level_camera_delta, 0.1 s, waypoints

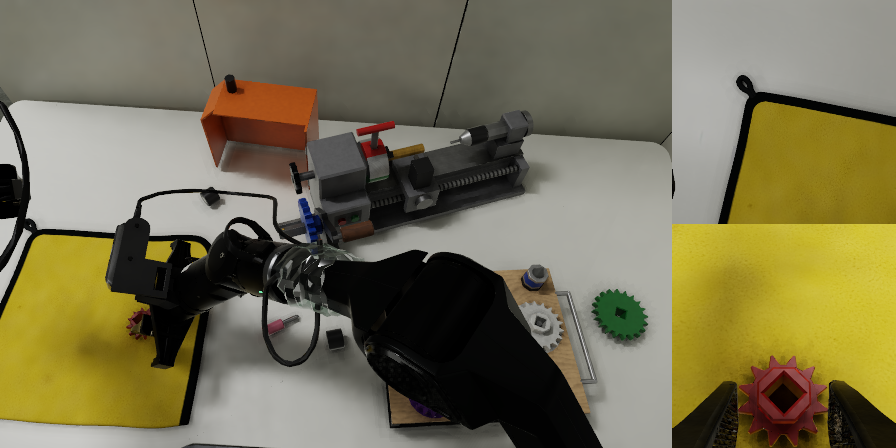R -258 656 245, -71 70 1, -1 -3 100, 37. L -408 479 318, -12 81 57, 99 3 16, 99. Camera 708, 0 86 51, 100 0 0

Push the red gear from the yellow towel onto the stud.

R495509500500500499501 L500500499500499500499
